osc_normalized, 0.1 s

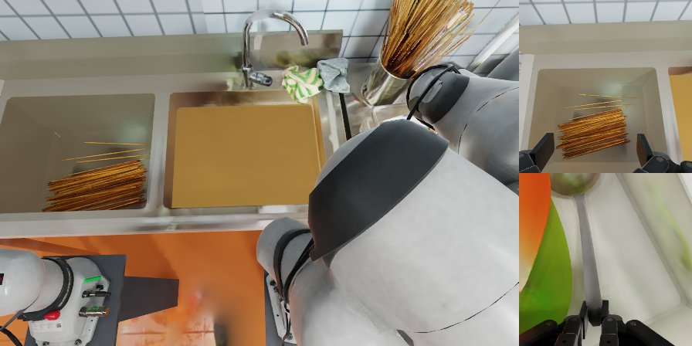R 257 -629 178, -11 -2 -99, -97 24 10, 17. L 345 362 389, 45 0 -89, -1 -100 -1, 90. Camera -11 -193 882, 35 -1 -94, -2 -100 0

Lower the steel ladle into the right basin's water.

[-0.007, 0.050, 0.037, 0.034, -0.007, -0.006, 0.99, 0.000, 0.000, 0.000, 0.000, 0.000, 0.000, -1.00]
